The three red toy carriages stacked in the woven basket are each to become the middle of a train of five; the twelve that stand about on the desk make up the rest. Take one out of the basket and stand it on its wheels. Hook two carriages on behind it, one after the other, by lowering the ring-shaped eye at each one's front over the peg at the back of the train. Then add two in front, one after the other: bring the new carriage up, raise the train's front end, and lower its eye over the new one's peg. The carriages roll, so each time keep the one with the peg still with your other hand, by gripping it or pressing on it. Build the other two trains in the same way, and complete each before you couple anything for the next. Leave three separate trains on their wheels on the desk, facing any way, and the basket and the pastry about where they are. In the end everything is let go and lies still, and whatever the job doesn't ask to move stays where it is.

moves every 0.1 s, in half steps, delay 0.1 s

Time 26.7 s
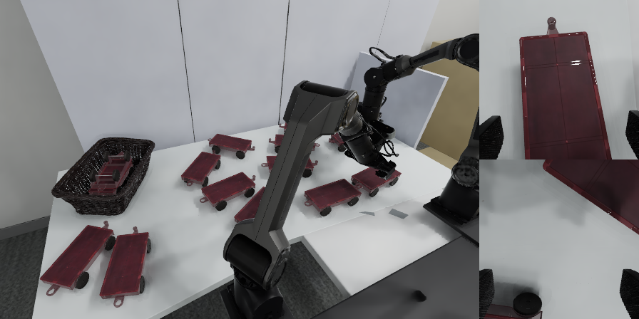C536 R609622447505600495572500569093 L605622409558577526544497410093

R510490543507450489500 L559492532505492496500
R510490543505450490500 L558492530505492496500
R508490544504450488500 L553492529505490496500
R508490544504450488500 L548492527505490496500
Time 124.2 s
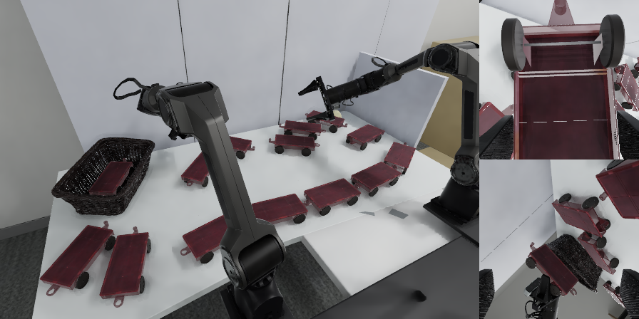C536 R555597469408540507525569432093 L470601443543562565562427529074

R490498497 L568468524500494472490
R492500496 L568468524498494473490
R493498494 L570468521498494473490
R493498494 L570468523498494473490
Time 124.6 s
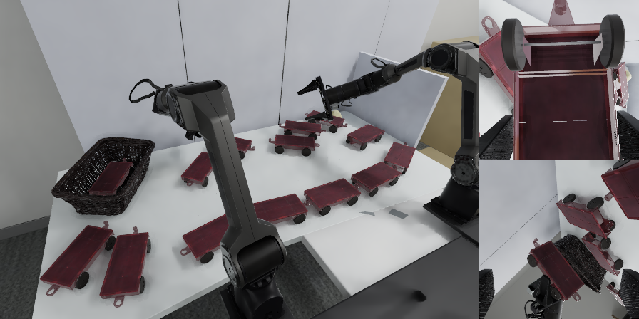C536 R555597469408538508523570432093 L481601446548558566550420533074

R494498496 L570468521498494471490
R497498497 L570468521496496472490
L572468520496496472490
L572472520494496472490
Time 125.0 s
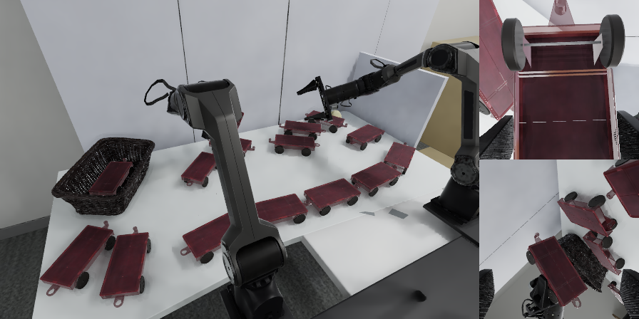C536 R554597469408538508523570432093 L492599450554553565537415538074

L571476519493496470490
L571476519493496470490
L572478516491496469490
L572480516491496469490
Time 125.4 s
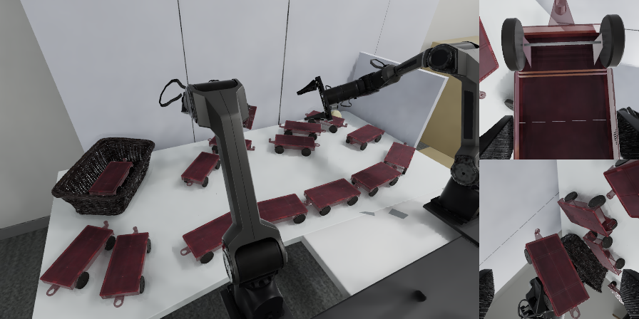C536 R554597469408537508523570432093 L503598453559548565523413543074

L572480516489496470490
L572478516489498470490
L572478516489498470490
L572476516489498470490
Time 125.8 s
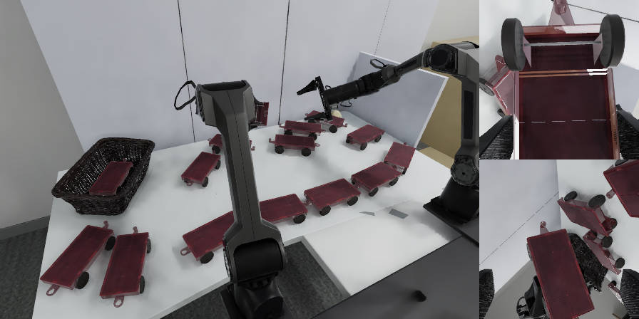C536 R554597469408537508523570432093 L515599455564544563509414551074

L572470516491498469490
L572466516491498469490
L570464517489498470490
L566464516490498472490
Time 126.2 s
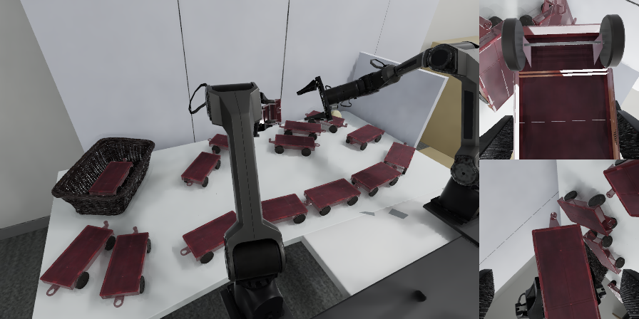C536 R554597469408537508523570432093 L527599457569539561495419558074

L545466513495500481490
L540466511497500482490
L536466510498500484490
L534466511498500484490
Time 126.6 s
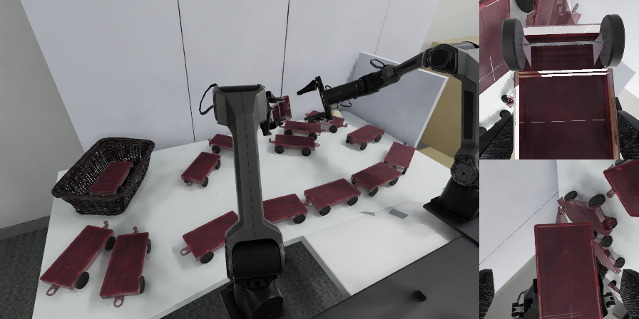C536 R554597469408537508523570432093 L534598458572536560486424563074

L533466509499502485490
L528466507500502487490
L524466506500502487490
L522468507500502489490
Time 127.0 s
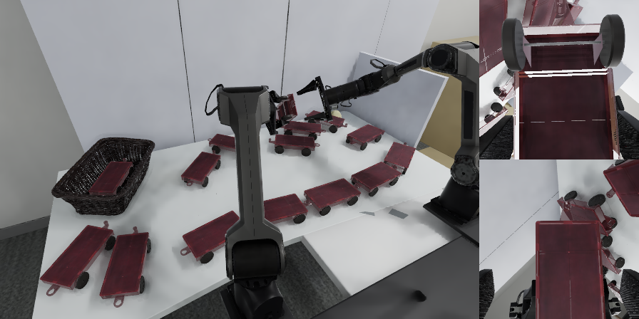C536 R554597469408537508523570432093 L539598459573534559481427566074

L522468507500502489490
L522468507500502489490
L521466505501502491490
L515468505504502492490
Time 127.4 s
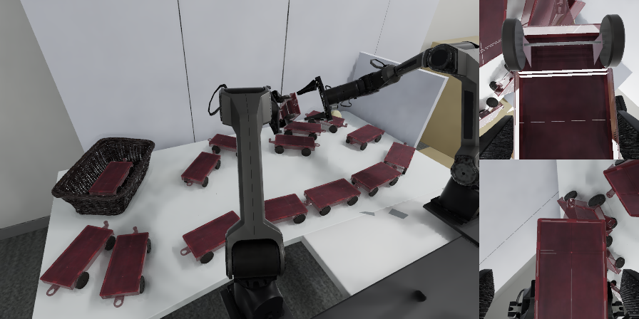C536 R554597469408537508523570432093 L542598459574533558478430568074

L510468503504502494490
L506468504506502493490
L506468504505502496490
L505468502505502496490
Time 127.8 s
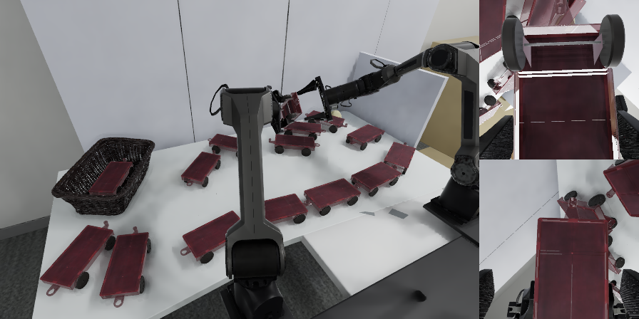C536 R554597469408537508523570432093 L542597460574533558477431568074

L505470502505502496490
L504474500505504496490
L506478500505504496490
L506484498
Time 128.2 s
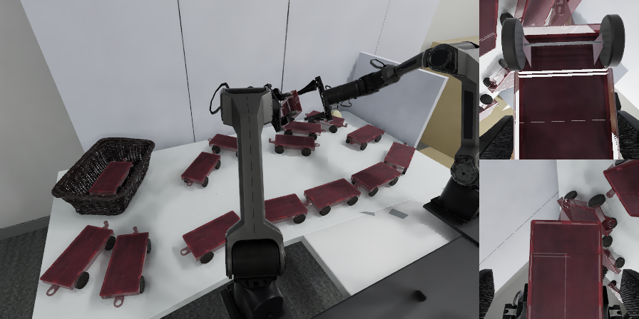C536 R554597469408537508523570432093 L543595460575531559476430567074

L501492497
L499496498
L500496500
hold
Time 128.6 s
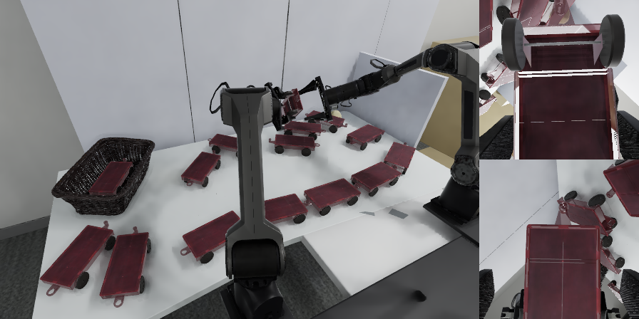C536 R554597469408537508523570432093 L543594460576530558476430567074

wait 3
R483508500499498503500
R467518502497496503500
R452524503498494505500
R449520506500496506500
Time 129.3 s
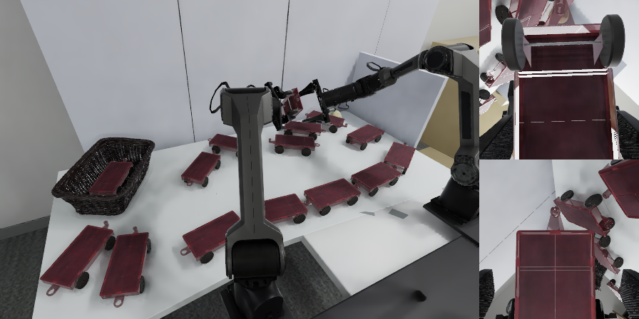C536 R551600468407537506523568431093 L543594460576530558476430567074

R463508505
R466504506
R467502510
R466502513
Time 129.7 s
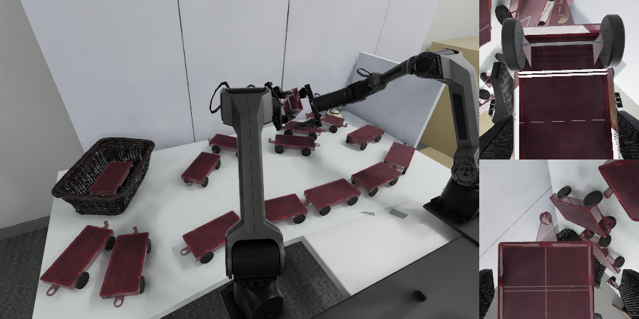C536 R545603467406535503523568431093 L543594460576530558476430567074

R474500512
R480500514
R481500513
R481500513
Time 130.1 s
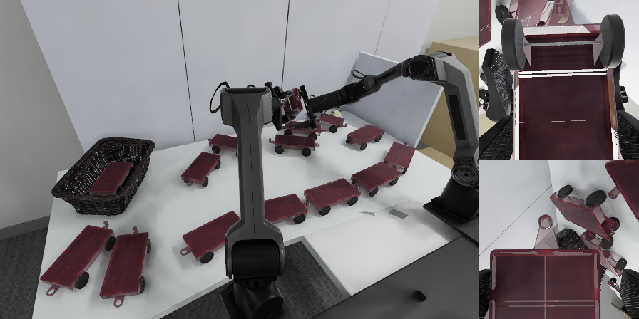C536 R541605467406535502524569431093 L543594460576530558476430567074

R481500511
R483500511
R487498511
R494496513
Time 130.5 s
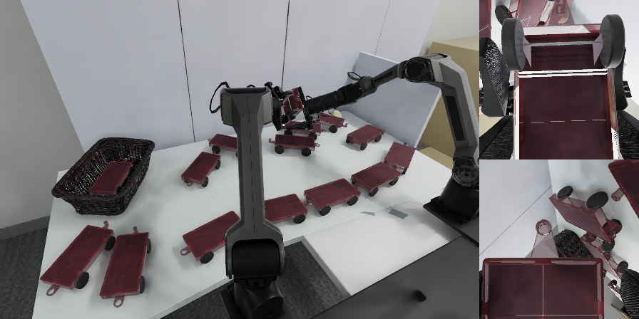C536 R538606467406535502524569431093 L543594460576530558476430567074

R496494512
R498494511
R498492511
R498492511
R497494510
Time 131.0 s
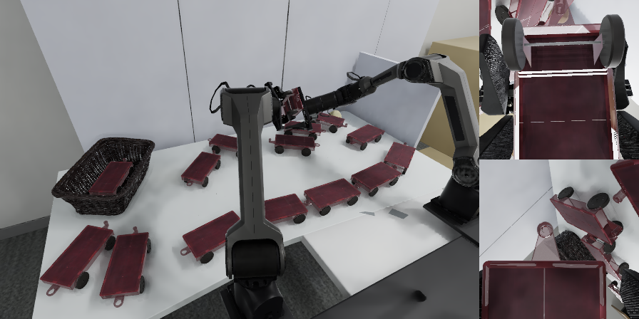C536 R538606468406535503523569431093 L543594460576530558476430567074

R498496507
R501496504498500501469
R506498500498500501469
R506500498500500500482
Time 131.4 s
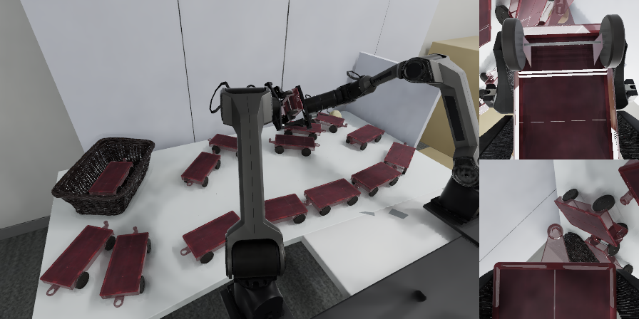C536 R537605469406535504522569431077 L543594460576530558476430567074

R506502498500498500489
R506502498500498500489
R506500498500498500489
R505500496
R505500496
R502500495
R502500495
R502500495
R503500497
R503500497
R503502497
R501502497
